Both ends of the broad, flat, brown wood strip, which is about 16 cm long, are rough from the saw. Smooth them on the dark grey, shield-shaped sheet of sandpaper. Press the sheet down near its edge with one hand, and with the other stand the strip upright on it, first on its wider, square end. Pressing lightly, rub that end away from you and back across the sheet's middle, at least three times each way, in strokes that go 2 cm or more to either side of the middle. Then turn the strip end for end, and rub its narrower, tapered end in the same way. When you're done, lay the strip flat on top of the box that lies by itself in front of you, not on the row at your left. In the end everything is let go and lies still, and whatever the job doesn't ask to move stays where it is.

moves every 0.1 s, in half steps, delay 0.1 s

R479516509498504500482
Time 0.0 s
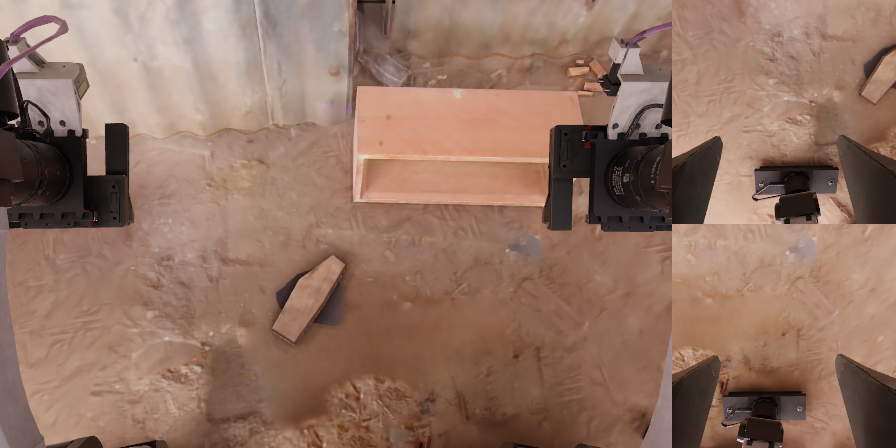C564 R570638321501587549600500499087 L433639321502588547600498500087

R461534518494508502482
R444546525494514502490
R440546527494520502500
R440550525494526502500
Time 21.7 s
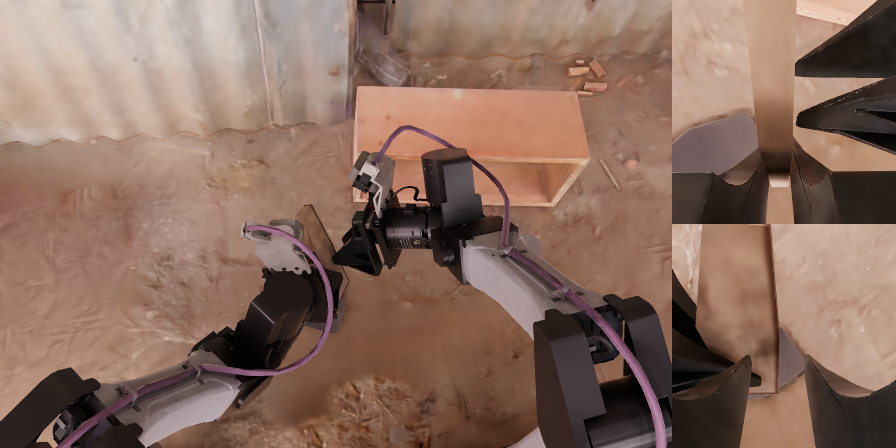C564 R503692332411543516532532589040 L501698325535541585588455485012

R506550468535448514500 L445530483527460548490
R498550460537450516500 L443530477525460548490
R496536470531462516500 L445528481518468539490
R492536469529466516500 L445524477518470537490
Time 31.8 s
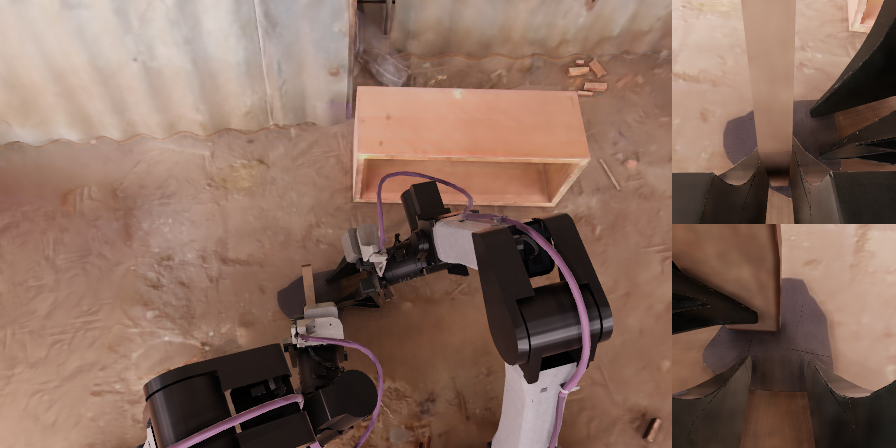C564 R499711322406528480479501598040 L492706316487511599599499513012

R545590483491506453500 L510510471494510496490
R547592483491506455500 L510510473494510494490
R547592483491506453500 L510512475494508496490
R545592483491506453500 L511510477494508496490
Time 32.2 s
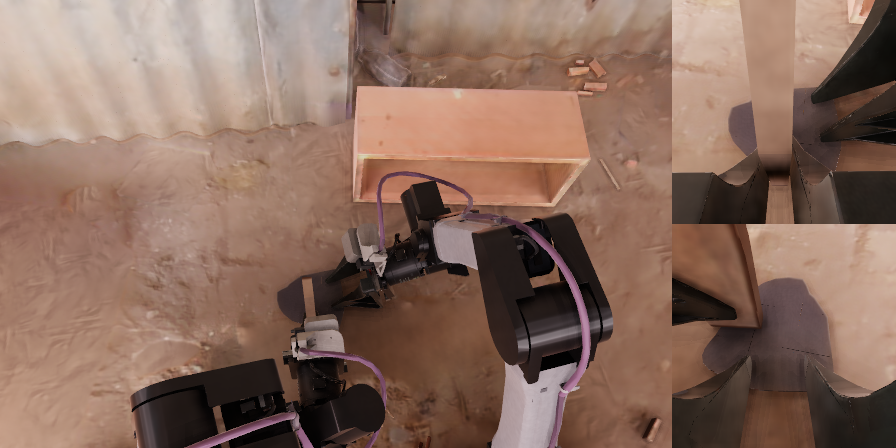C564 R499711322406528480479501598039 L492706312488512599599500513012

R547590483491506455500 L509512477496508494490
R547590483491506455500 L511512483494508494490
R547592483491506453500 L511512489494508496490
R547592483491506453500 L512510493494508496490
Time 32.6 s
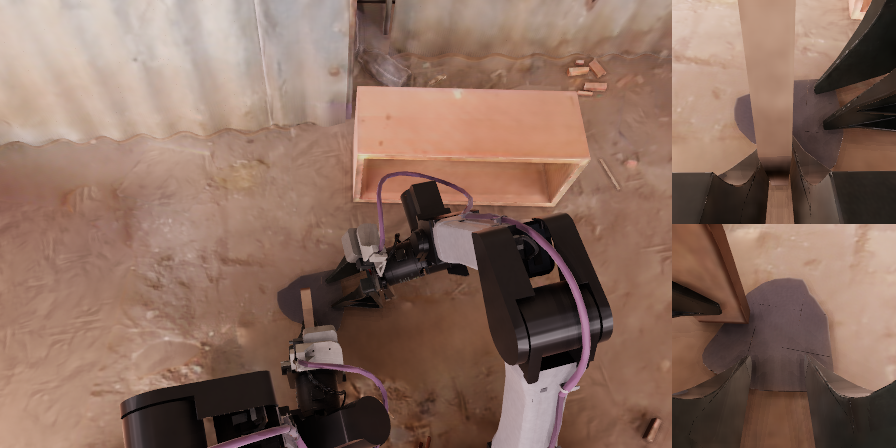C564 R499711322406528480479501598039 L491706309487511599599500513012

R547590483491506453500 L512512495494510496490
R547592483491506455500 L512512493492510498490
R547592483491506455500 L512514495492510500490
R545590483491506453500 L512510495494508498490
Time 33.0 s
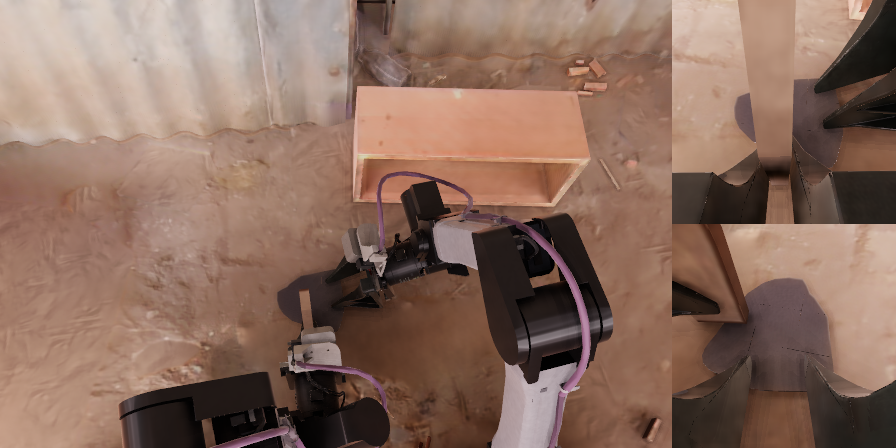C564 R499711322406528480479501598039 L491706309488511599599499513012

R545592483491506453500 L512510495494508498490
R547590483491506455500 L510512495494508500490
R547592483491506455500 L512510497494508498490
R545590483493506455500 L512508503494508500490
R545592483493506455500 L511508511494508500490
R547592483493506455500 L511506517494508500490
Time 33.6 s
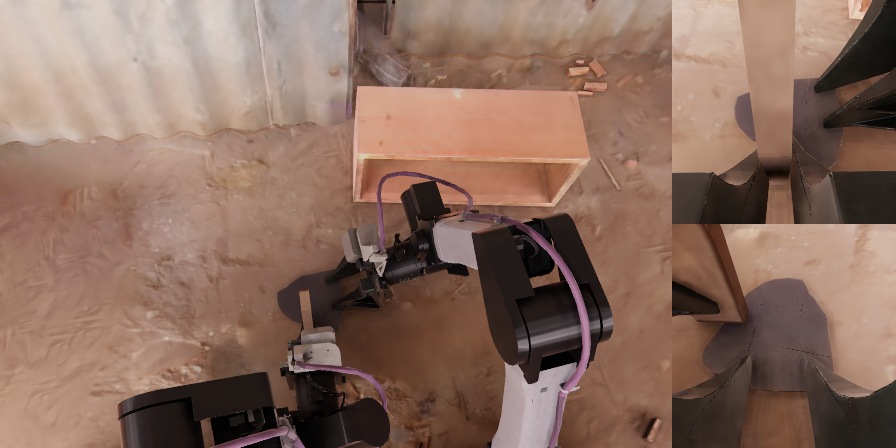C564 R499711322406528480480501598039 L492706309489511599599498511012

R547592483493506455500 L511506523494506502490
R545592483493506455500 L508506527494506502490
R545592483493506455500 L504508530494504502490
R547592483493506455500 L500508532496502504490
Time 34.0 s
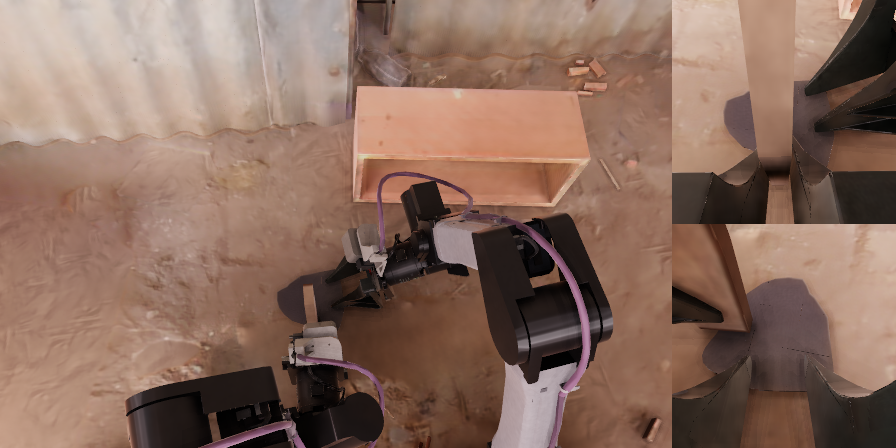C564 R499711322406528480480501598039 L493706311492512599600497509012

R547592483493506453500 L496508534496502506490
R545592483493506453500 L496508534496500506490
R545592483493506453500 L494508536496500506490
R547592483493506453500 L494508538
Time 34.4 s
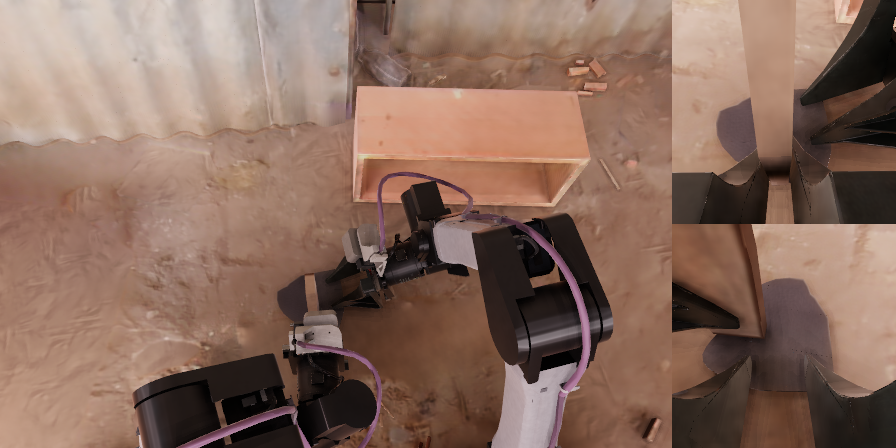C564 R499711322406528480480501598039 L494706315493513599600497507012

R547592483493506453500 L494508540
R545592483493506453500 L492508540498498506490
R545592483493506453500 L492508540498498506490
R547592483493506453500 L492510538498498506490
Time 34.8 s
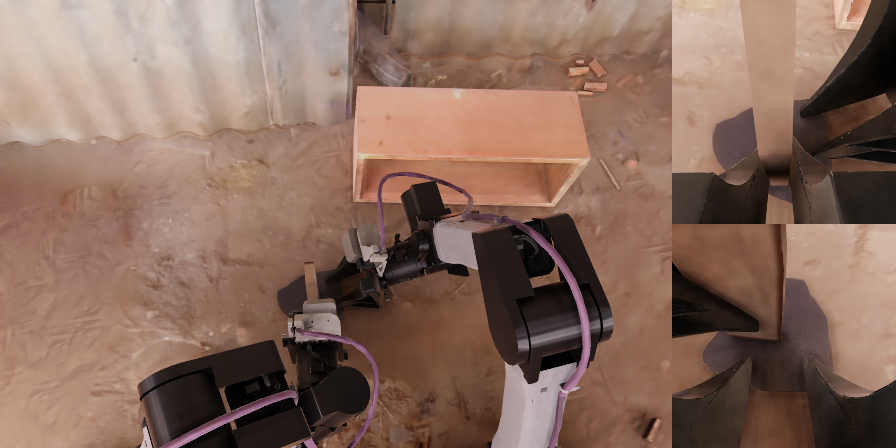C564 R499711322406528480480501598039 L494706319494513599600496507012

R547592483493506453500 L492510538498498506490
R547592483493506453500 L492508538498496506490
R547592483493506453500 L492508540498496506490
R547592483493506453500 L490508539
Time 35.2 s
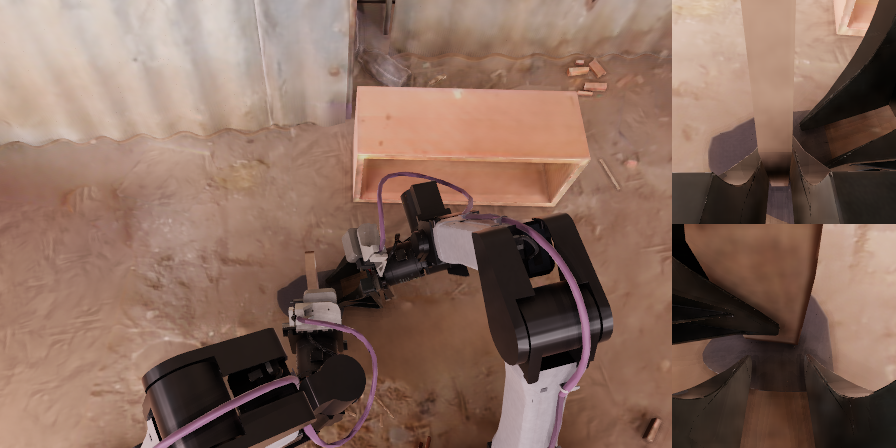C564 R499711322406528480480501598039 L494706322494514599600497507012

R547592483493506453500 L490508541
R547592483493506453500 L488508541
R547592483493506453500 L488508541
R547592483493506453500 L488508539
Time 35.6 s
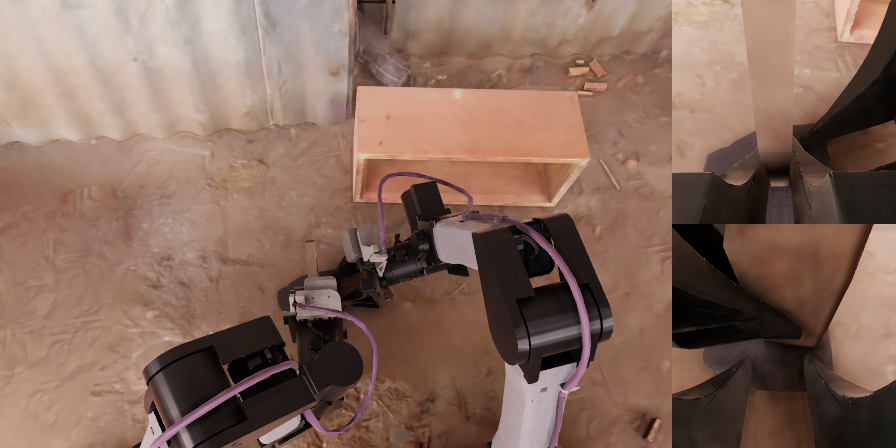C564 R499711322406528480480501598039 L494706326494514599600497506012

R545592483493506453500 L488508541
R547592483493506453500 L488508541
R547592483493506453500 L488508541
R547592483493506453500 L486508537
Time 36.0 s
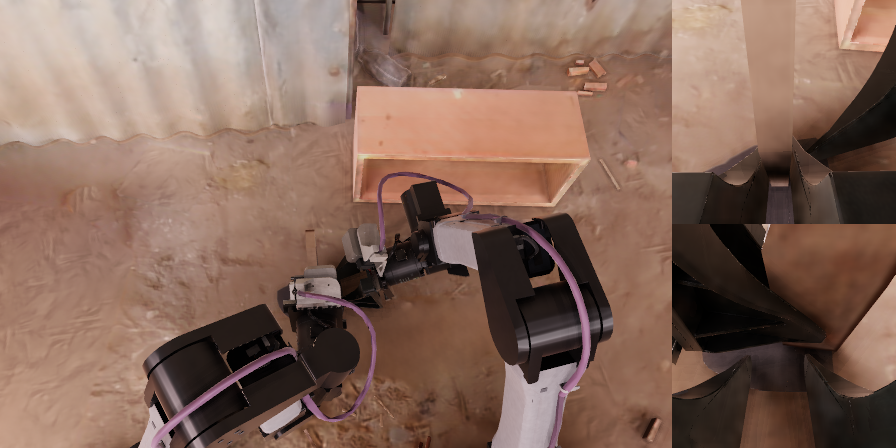C564 R499711322406528480480501598039 L494706330494514599600497506012

R547592483493506453500 L489510523
R547592483493506453500 L491512510
R547592483493506453500 L492514502500494504490
R547592483493506453500 L492514496500494504490
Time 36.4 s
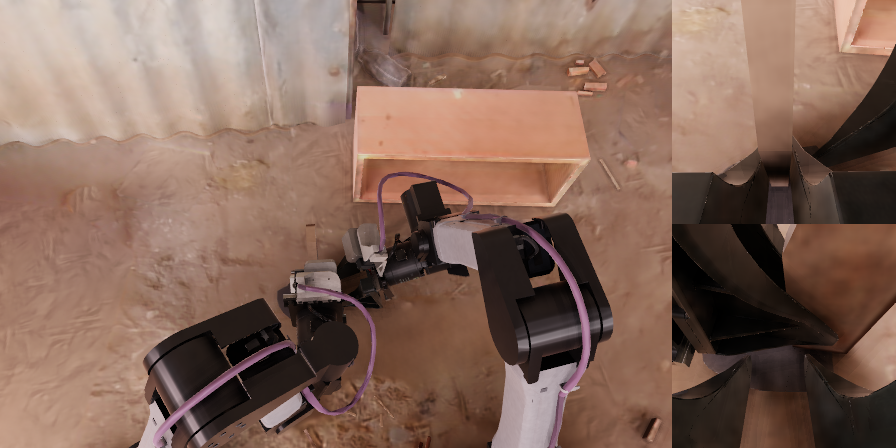C564 R499711322406528480480501598039 L494706331494514599600497506012

R545592483493506453500 L489514489500494504490
R547592483493506453500 L489514483498494504490
R547592483493506453500 L491514475498496504490
R547592483493506453500 L492514469498496504490
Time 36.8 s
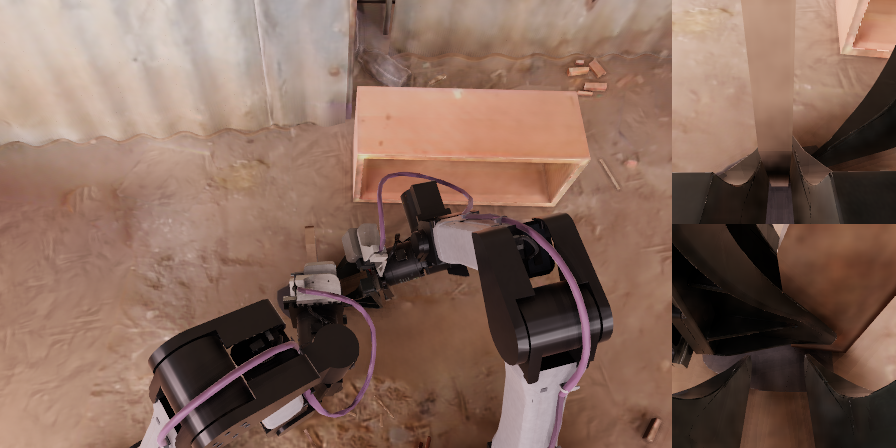C564 R499711322406528480480501598039 L494706329493513599600497508012

R547592483493506453500 L494512470
R547592483493506453500 L494512470
R547592483493506453500 L492512467
R547592483493506453500 L492510465
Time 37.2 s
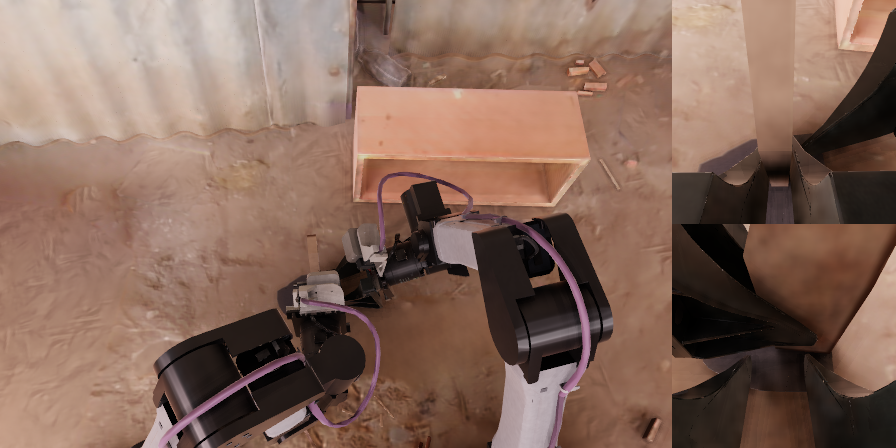C564 R499711322406528480480501598039 L494706326492512599600496509012

R547592483493506453500 L492512465
R547592483493506453500 L492512467
R547592483493506453500 L492512473
R547592483493506453500 L492512471
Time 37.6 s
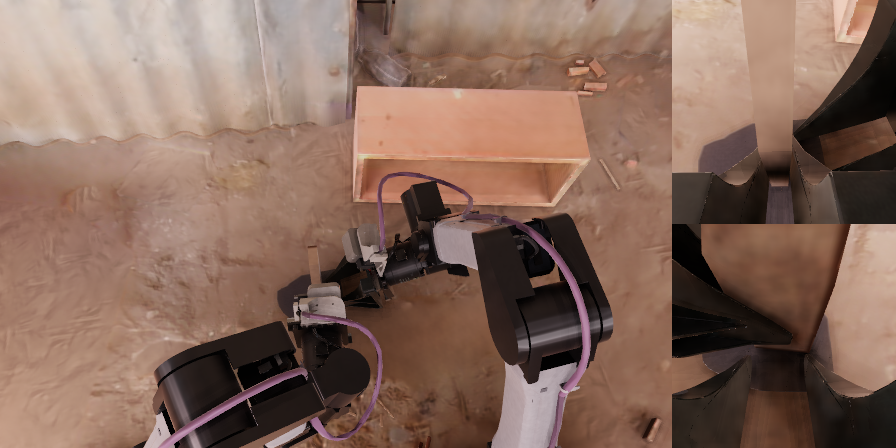C564 R499711322406528480480501598039 L495706323492512599600496509012

R547592483493506453500 L492512469
R547592483493506453500 L492512465496500504490
R547592483493506453500 L492512465
R547592483493506453500 L492512467
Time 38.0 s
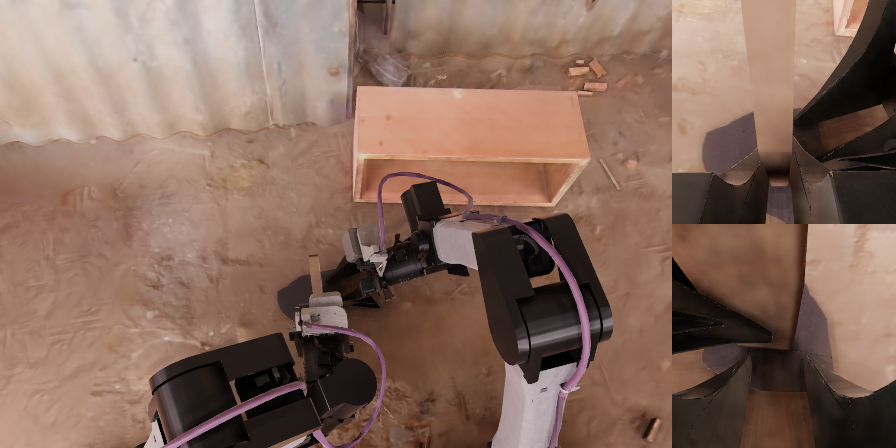C564 R499711322406528480480501598039 L495706318491513599599497510012

R547592483493506453500 L492512467
R547592483493506453500 L492512467
R547592483493506453500 L492510467
R547592483493506453500 L492510469
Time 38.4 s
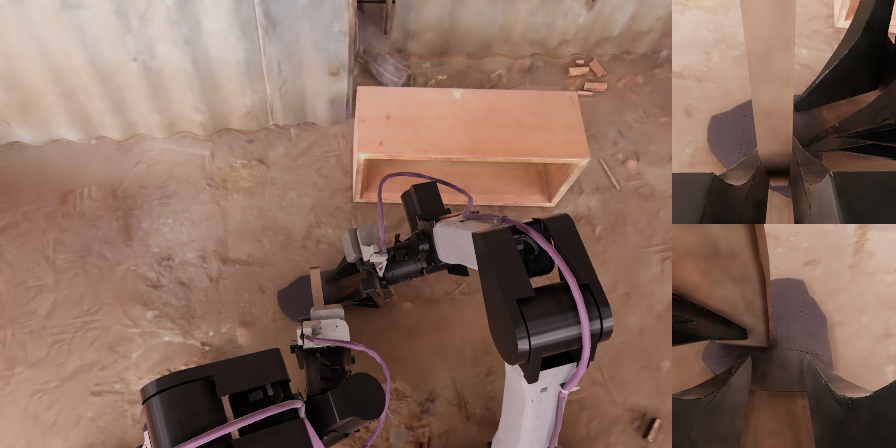C564 R499711322406528480480501598039 L495706315490513599599497510012

R547592483493506453500 L494510470
R547592483493506453500 L494510470
R547592483493506453500 L495510476
R547592483493506453500 L494506494
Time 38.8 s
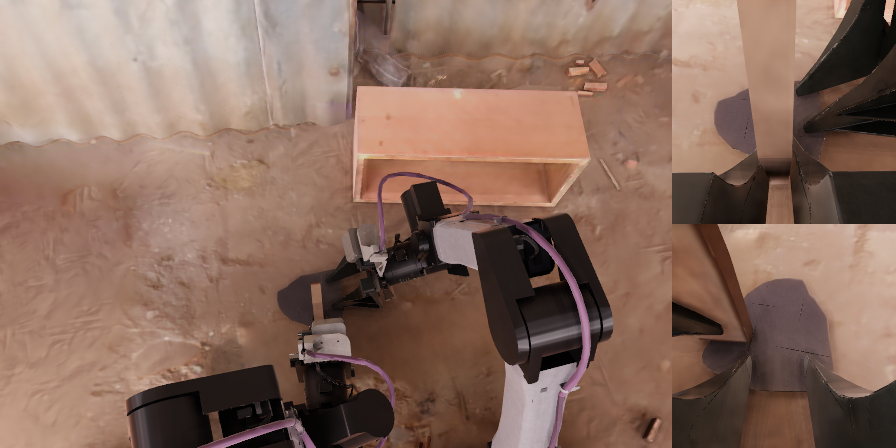C564 R499711322406528480480501598039 L495707310490513599599498510012

R547592483493506453500 L492504508
R547592483493506453500 L489504513
R547592483493506453500 L487506521496502508490
R547592483493506453500 L488506527498500508490
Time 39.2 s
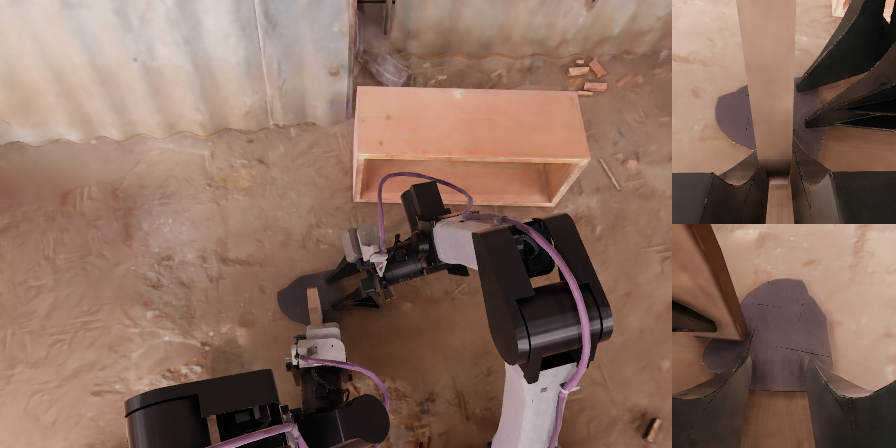C564 R499711322406528480480501598039 L495706310493513599600496507012

R547592483493506453500 L488506531498498508490
R547592483493506453500 L486508533497498510490
R547592483493506453500 L484508535497498510490
R547592483493506453500 L484508535497496510490
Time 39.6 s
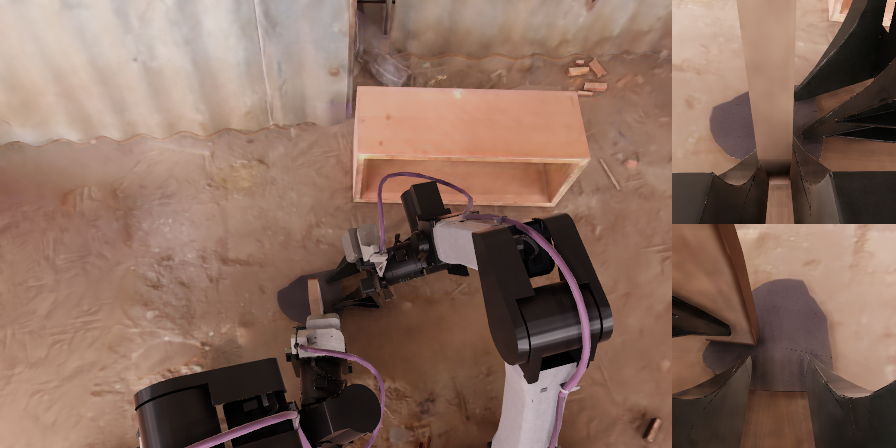C564 R499711322406528480480501598039 L495706314494513599600495506012

R547592483493506453500 L482508535497496510490
R547592483493506453500 L482508537498496508490
R547592483493506453500 L482508539498494508490
R547592483493506453500 L482508537498494508490
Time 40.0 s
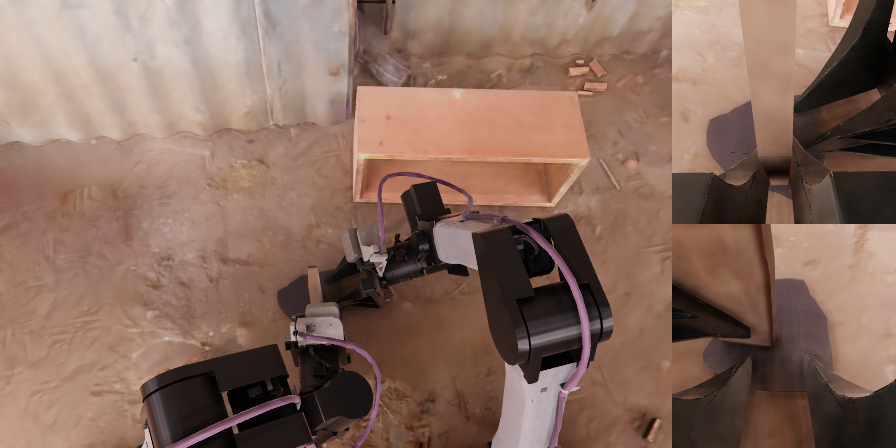C564 R499711322406528480480501598039 L495706317495514599600496505012

R547592483493506453500 L482508539500494508490
R547592483493506453500 L482508535500494508490
R547592483493506453500 L484508535498494508490
R547592483493506453500 L484508537498494508490
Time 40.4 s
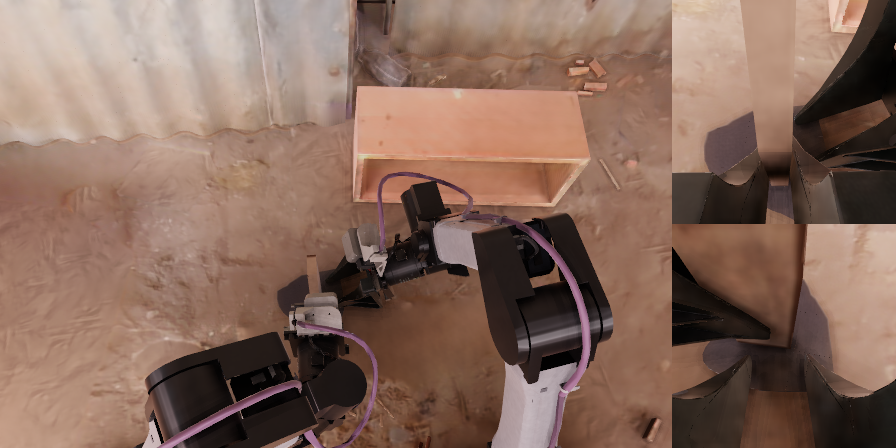C564 R499711322406528480480500598039 L495706320495513599600496505012

R547592483493506453500 L484508541498494506490
R547592483493506453500 L484508541500494506490
R547592483493506453500 L484508541500494506490
R547592483493506453500 L484508539498494506490
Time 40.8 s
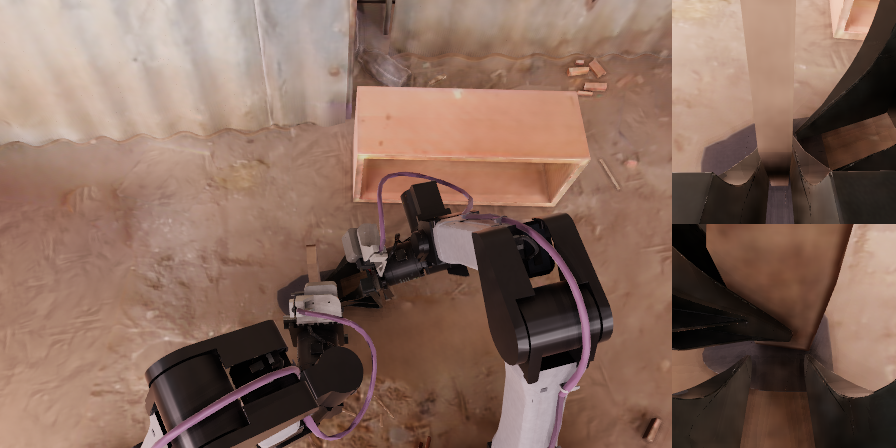C564 R499711322406528480480500598039 L494706325495513599600496505012

R547592483493506453500 L484508539498494506490
R547592483493506453500 L484506541498494506490
R547592483493506453500 L484508541500494506490
R547592483493506453500 L484506541500494506490
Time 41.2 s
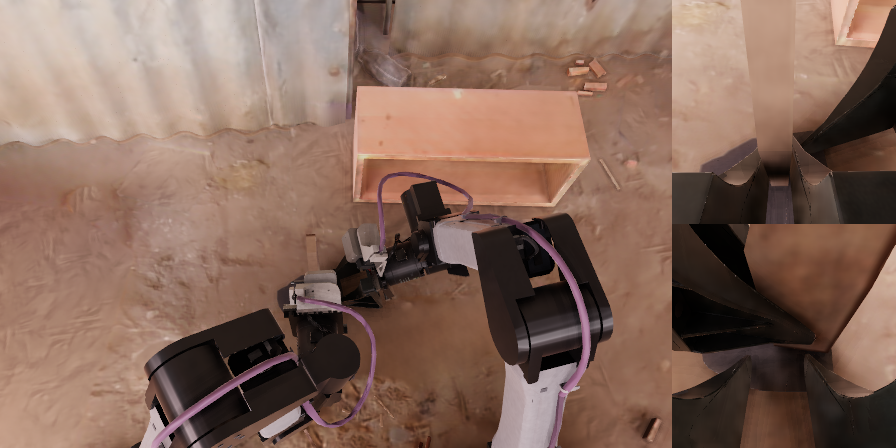C564 R499711322406528480480500598039 L494706328495514599600497505012

R547592483493506453500 L484508539500494506490
R547592483493506453500 L482506535500494504490
R547592483493506453500 L485510521500494504490
R547592483493506453500 L488512507498492504490
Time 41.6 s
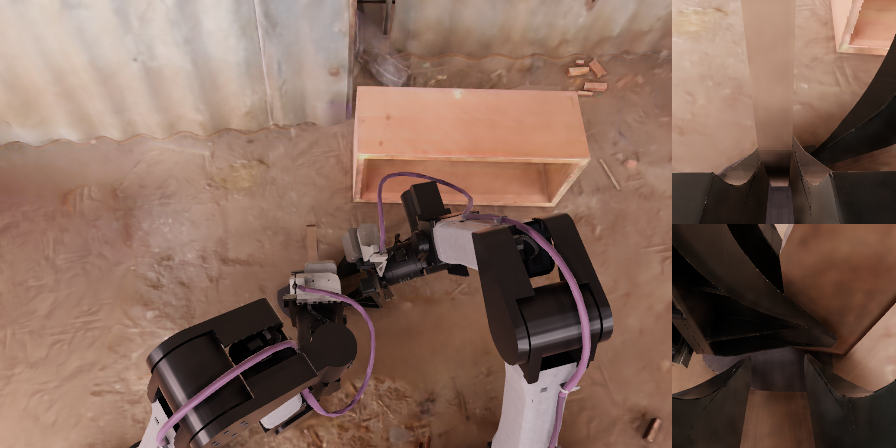C564 R499711322406528480480500598039 L494706331496514599600497505012

R547592483493506453500 L488514501498492504490
R547592483493506453500 L490510495500492504490
R547592483493506453500 L489510489500492502490
R547592483493506453500 L487512481498492504490
R547592483493506453500 L489514475498492504490
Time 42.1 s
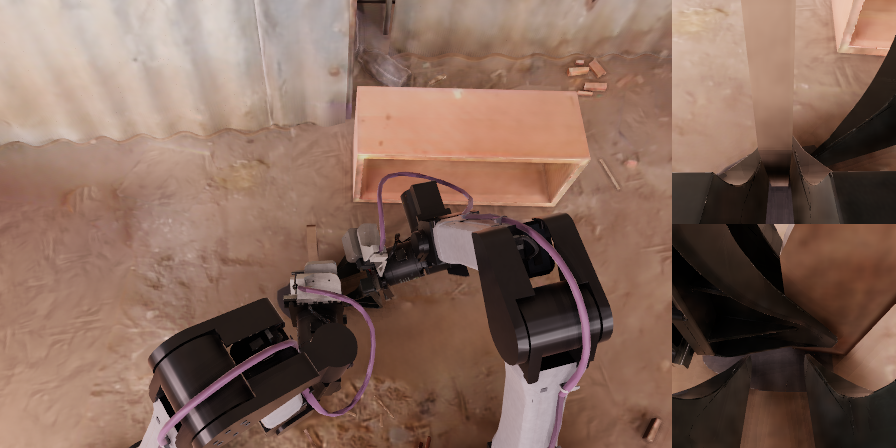C564 R499711322406528480480500598039 L494706330494513599600497506012

R547592483493506453500 L490512471498494504490
R547592483493506453500 L490510471
R547592483493506453500 L492510471
R547592483493506453500 L492510467
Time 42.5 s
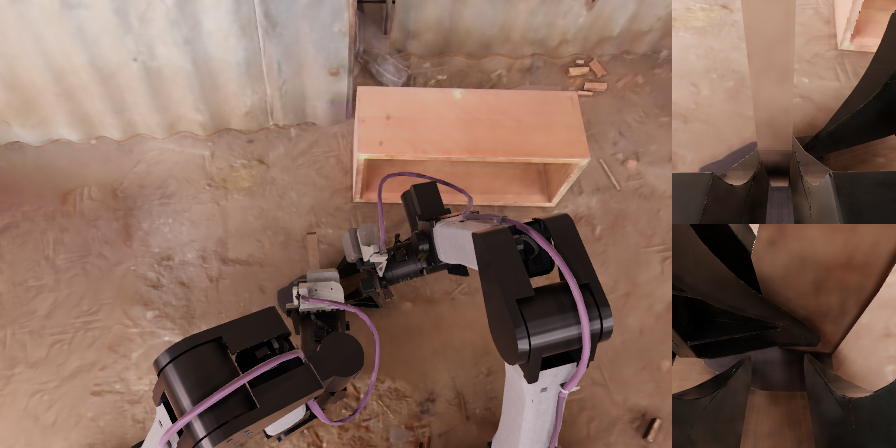C564 R499711322406528480480500598039 L494706327492512599600497508012

R547592483493506453500 L492510467
R547592483493506453500 L492510467
R547592483493506453500 L492510467
R547592483493506453500 L492510473
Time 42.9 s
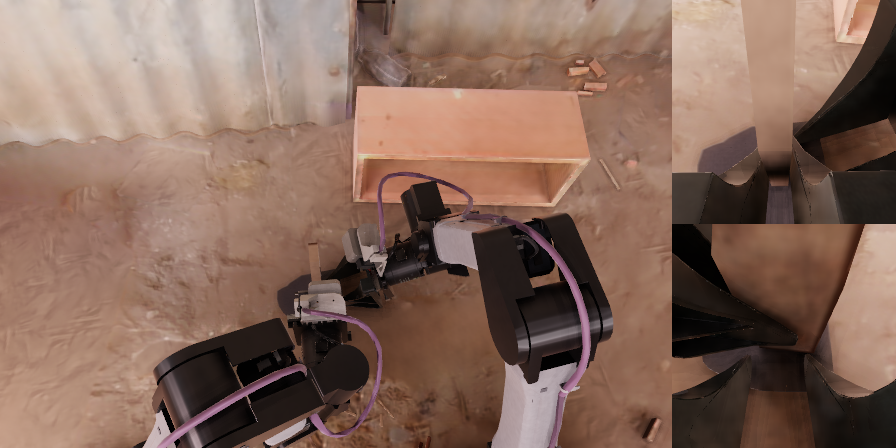C564 R499711322406528480480500598039 L495706323492512599600497508012

R547592483493506453500 L492510473
R547592483493506453500 L492510471
R547592483493506453500 L492510465
R547592483493506453500 L492510465
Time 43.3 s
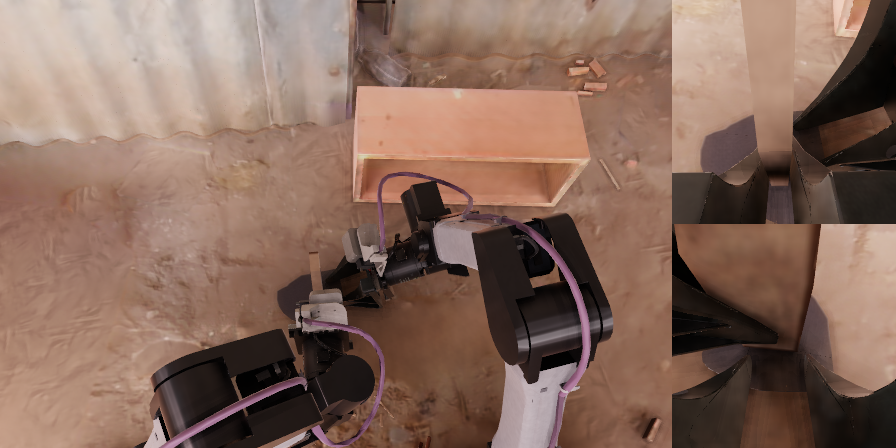C564 R499711322406528480480500598039 L495706319492513599600497509012

R547592483493506453500 L490510467
R547592483493506453500 L490510469
R547592483493506453500 L492510469
R547592483493506453500 L492510469
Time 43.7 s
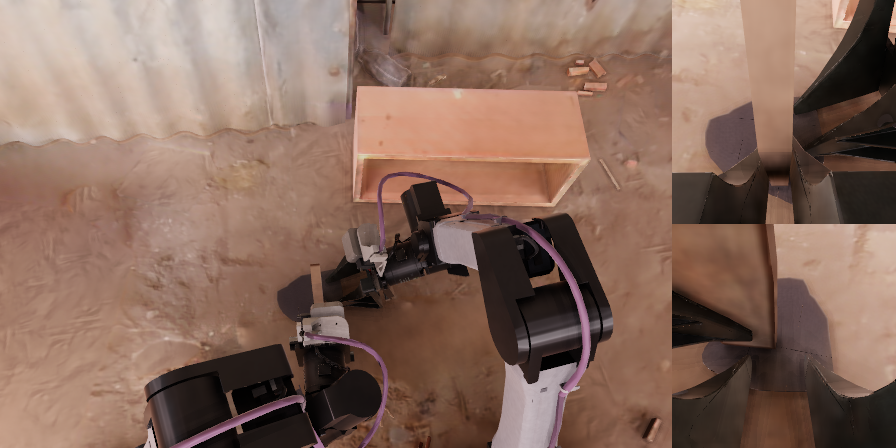C564 R499711322406528480480500598039 L495706315491513599600497509012

R547592483493506453500 L492510469
R547592483493506453500 L494510470
R547592483493506453500 L494510470
R547592483493506453500 L495508476
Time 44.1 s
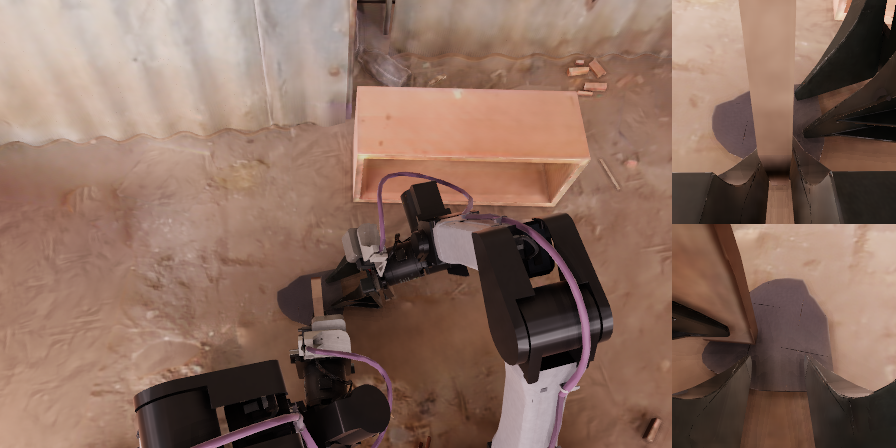C564 R499711322406528480480500598039 L495707311491512599600499509013

R547592483493506453500 L494506494
R547592483493506453500 L492504508
R547592483493506453500 L489504513
R547592483493506453500 L489506521496500506490
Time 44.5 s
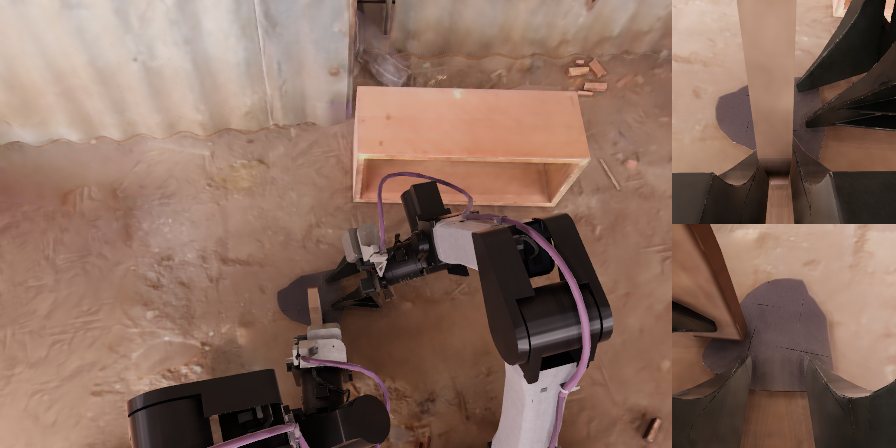C564 R499711322406528480480500598039 L495707310493513599600497507012

R547592483493506453500 L488504527496498506490
R547592483493506453500 L488506533498498506490
R547592483493506453500 L488506535498498506490
R547592483493506453500 L486506533497498510490
